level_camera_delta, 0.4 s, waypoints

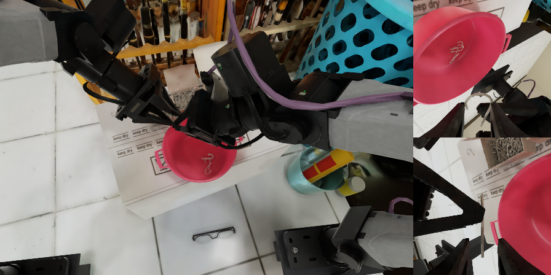R -20 392 209, -69 70 17, 71 71 -1, 24. L -46 398 236, 73 65 -20, 67 -65 37, 22. Camera 539, 6 90 43, 100 -6 0

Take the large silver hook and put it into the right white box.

R500500500500500500481 L500500500500500500495
